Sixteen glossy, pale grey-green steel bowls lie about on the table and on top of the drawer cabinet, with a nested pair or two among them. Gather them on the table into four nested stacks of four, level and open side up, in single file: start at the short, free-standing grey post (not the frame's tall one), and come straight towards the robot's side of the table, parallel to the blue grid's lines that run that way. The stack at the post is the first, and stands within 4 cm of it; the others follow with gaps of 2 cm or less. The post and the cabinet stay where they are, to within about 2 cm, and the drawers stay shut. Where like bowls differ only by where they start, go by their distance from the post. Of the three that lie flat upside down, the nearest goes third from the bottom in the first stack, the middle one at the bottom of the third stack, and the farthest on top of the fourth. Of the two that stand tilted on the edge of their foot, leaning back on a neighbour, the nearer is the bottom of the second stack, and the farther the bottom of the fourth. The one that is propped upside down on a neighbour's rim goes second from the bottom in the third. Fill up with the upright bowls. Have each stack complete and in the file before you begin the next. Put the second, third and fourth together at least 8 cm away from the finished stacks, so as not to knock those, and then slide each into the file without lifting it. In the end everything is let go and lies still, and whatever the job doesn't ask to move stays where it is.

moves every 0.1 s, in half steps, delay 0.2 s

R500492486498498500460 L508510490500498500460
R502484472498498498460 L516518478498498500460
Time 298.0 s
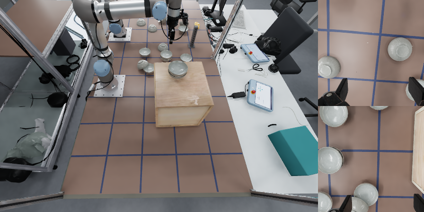C561 R521661474496600496506497400088 L516661600498600499511499401088

R504460432494494498460 L538544446496492498460
R506436398490490494490 L556568416494488496490
R507414360484486492466 L576594388490482494469
R509400332480480492481 L590614366486478492485
R511392314476478490492 L597626352484474490492
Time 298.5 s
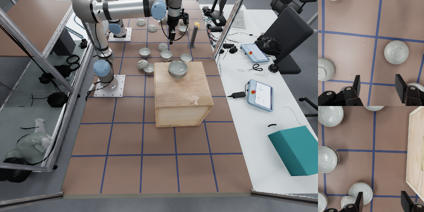C561 R522656465497600493509494401048 L520667594499600498514498401048

R511390302474476490491 L601632344482470490492
R511394294474474490500 L603636342480468490500
R511398290472474492500 L603638340478466490500
R511426298476478492500 L603640340478466492500
R513450308478480494500 L603642340476466492500
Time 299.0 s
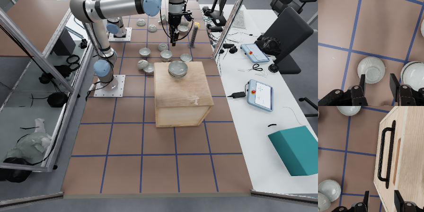C561 R524641437504598481520481404040 L536686571506599489528488405039

R511490350484486496500 L603644342478468494500
R510522390488492496500 L603646344478468494500
R506536430494496498500 L599652350478472494500
R504536458 L595658354480474494500
R502526476 L576646382484480496500
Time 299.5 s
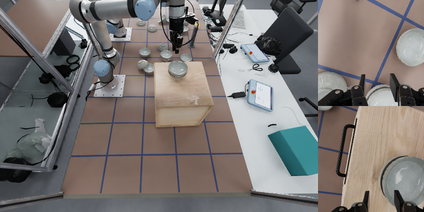C561 R525638413508596473527472408040 L551707548512597479543476413039

R500516488 L558634408488486498500
R500508494 L538602438494492498500
R500504498 L524574460496496500500
L512546478
L506526488
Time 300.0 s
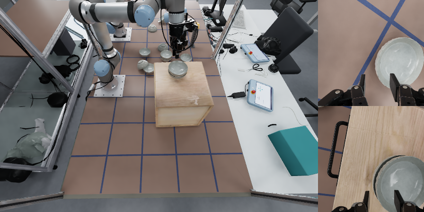C561 R526641410508596472528471408040 L561727533515595474550470419039

L504512494
L502506496
hold
hold
hold
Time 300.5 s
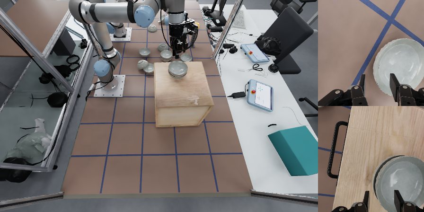C561 R526641410508596472528471408040 L562730532515595474550470419039

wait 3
L504512494502500500500
L506524488
L510542484
L512556482504498500500
L510552486
L508544488
L504530494
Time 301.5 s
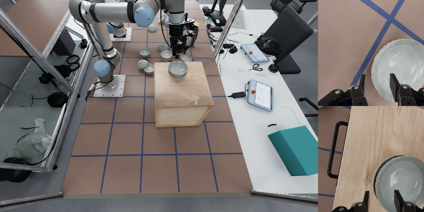C561 R526641410508596472527471408040 L563735530515595474550470419039

L502520496
L502510500500500500460
L502506500500500500460
L500502500500500500460
L500502502
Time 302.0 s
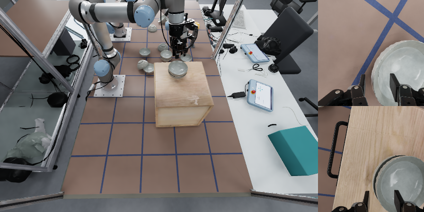C561 R526641410508596472528471408040 L563739528515596475551471419039

L500500502500500500477
L500500502500500500489
L500492500500500500489
L500484500500500500489
L494448506500498500490
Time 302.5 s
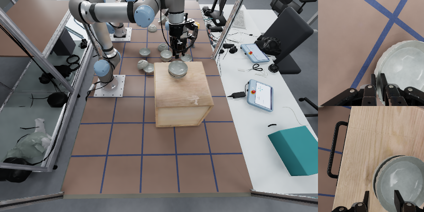C561 R526641410508596472527471408040 L563739528515596475551471419010

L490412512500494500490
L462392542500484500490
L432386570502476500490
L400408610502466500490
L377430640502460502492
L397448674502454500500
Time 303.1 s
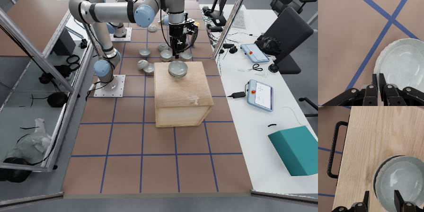C561 R526641410508596472527471408040 L558726534517596476556471422001

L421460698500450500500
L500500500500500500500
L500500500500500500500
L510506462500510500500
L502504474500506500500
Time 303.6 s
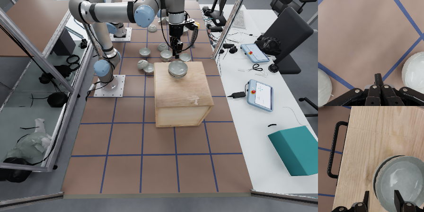C561 R526641410508596472528471408040 L548721553520596480569472433000

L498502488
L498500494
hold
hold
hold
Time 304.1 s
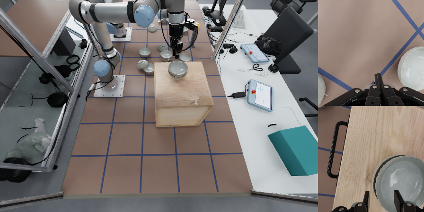C561 R526641410508596472528471408040 L548721549520596479566472431000

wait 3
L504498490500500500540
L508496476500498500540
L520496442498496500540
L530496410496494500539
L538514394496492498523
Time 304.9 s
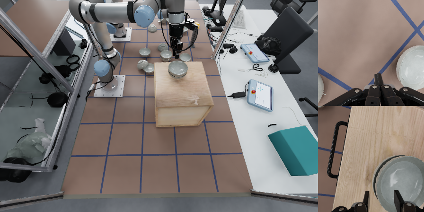C561 R526641410508596472527471408040 L549721547520596479567471431017

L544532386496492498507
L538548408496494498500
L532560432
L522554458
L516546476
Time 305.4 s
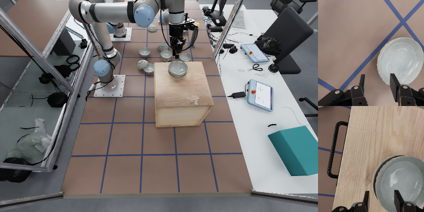C561 R526641410508596472527471408040 L554724533521595478569470434040

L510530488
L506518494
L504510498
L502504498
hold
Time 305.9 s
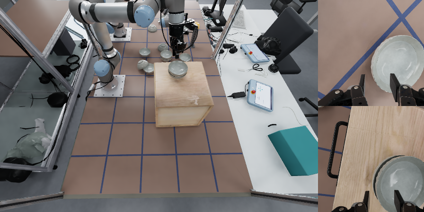C561 R526641410508596472527471408040 L556730529522595478569469435040

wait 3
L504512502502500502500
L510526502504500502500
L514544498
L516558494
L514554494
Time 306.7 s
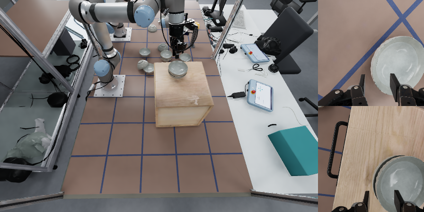C561 R526641410508596472527471408040 L557731529521595478569470434040

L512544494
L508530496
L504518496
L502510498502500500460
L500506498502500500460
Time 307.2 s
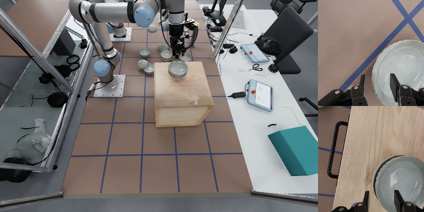C561 R526641410508596472527471408040 L559738528521596479569471434040

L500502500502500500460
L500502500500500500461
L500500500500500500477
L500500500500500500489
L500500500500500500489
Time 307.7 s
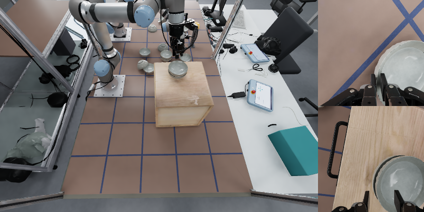C561 R526641410508596472527471408040 L559739528521596480569471434010

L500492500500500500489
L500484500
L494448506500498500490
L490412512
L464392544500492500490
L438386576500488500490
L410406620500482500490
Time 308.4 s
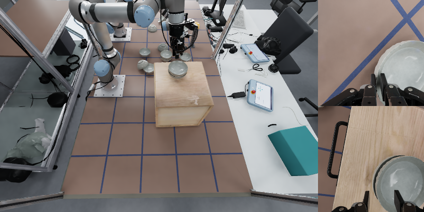C561 R526641410508596472527471408040 L558733529521596480570471434010

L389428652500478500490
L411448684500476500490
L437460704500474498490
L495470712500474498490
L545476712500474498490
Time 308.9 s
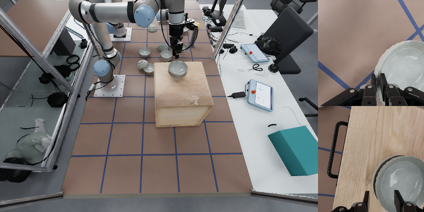C561 R526641410508596472527471408040 L545721549522596483576472442010

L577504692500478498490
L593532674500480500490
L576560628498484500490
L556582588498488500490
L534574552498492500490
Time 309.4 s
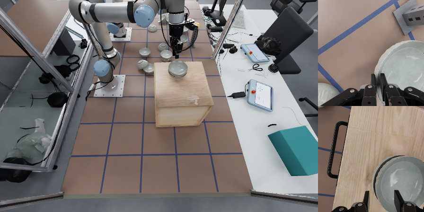C561 R526641410508596472527471408040 L552721576524596485582471450010

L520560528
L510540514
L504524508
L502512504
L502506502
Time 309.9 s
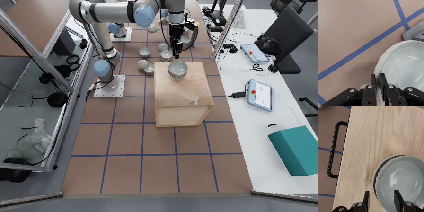C561 R526641410508596472527471408040 L557731584525596486584471454010

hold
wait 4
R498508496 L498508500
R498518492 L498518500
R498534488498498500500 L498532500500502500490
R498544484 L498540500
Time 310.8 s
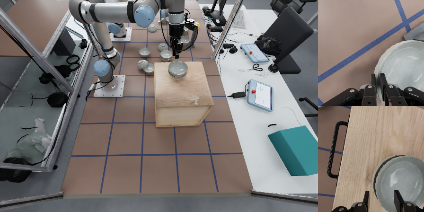C561 R526642410508596472528471408040 L558732585525596486584471454010

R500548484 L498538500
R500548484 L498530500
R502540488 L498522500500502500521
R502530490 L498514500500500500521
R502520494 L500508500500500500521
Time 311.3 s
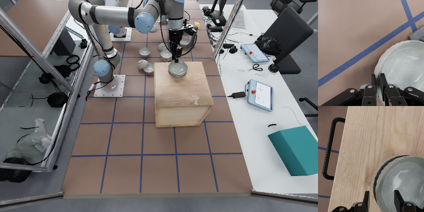C561 R526649408508596472528471409040 L558737585525596485584471454010

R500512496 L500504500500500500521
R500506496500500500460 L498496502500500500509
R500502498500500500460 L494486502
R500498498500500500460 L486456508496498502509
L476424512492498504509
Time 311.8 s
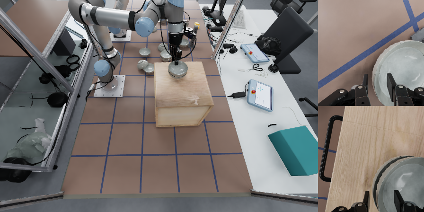C561 R526651407508596472528471409040 L558738585525596485584471454031

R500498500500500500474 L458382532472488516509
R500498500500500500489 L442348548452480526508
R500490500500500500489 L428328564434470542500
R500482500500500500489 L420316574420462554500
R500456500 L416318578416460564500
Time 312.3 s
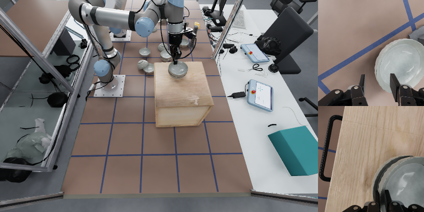C561 R526651407508596472528471409011 L552724589519595474588472462040

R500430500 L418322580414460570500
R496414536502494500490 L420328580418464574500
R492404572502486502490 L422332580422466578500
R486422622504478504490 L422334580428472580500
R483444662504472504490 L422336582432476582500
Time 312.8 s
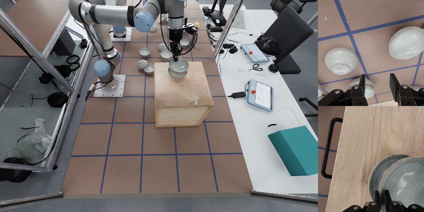C561 R525644408508596472529471409011 L541701600498581441599492486039

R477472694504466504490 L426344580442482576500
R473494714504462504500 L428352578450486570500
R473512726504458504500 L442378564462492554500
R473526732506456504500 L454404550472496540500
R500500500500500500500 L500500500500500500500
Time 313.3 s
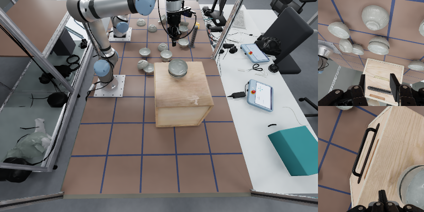C561 R523636435511596476545473415000 L529676613478549416594533494039

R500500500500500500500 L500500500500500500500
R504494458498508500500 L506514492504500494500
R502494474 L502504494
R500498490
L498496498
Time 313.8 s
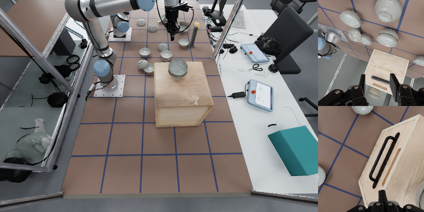C561 R522637443512597477549474417000 L527674615476545414593537494039

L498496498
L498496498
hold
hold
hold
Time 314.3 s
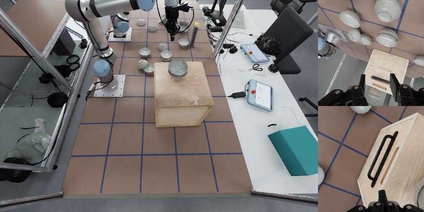C561 R522637442511596476549474417000 L527673615477546414593537494039

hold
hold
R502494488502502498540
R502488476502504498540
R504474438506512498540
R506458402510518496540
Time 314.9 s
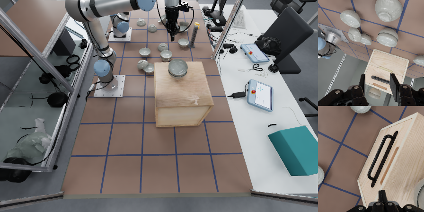C561 R522637441511597476548474416000 L527673615476546414593537494039

R508452364514528496526
R509452336518536496510
R511480340518534498500
R511506352516532498500
R510536392512522498500
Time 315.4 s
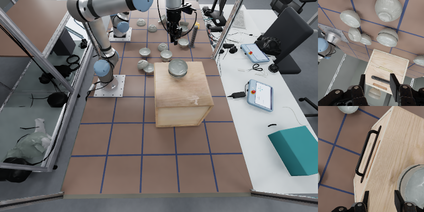C561 R523631426510598480539478410040 L527673615476546414593537494039

R510556426508516500500
R508554456504508500500
R506548476
R504534486
R502522494
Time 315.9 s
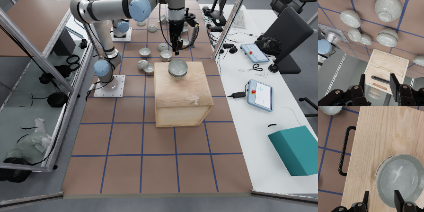C561 R525636411509598485528483405040 L527673615477546414593537494039

R500512496
R500506498
hold
hold
hold
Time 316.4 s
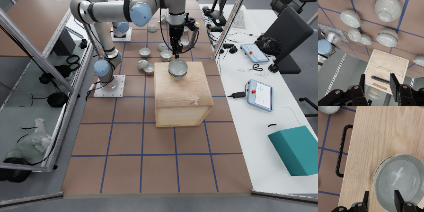C561 R525639409508599485527483405040 L527673615476546414593537494039

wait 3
R500514502504500502500
R500528504508500504500
R500546502508500504500
R502560500508500504500
R504556498504500504500
R504548496
R504534498
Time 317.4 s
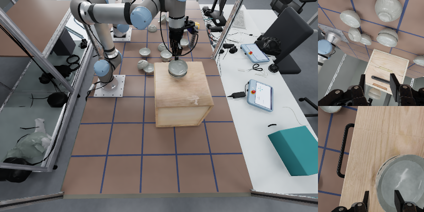C561 R525644410507599488528487405040 L527673615476546414593537494039

R502522498
R502514498500500500460
R500508498500500500460
R500504498500500500460
hold
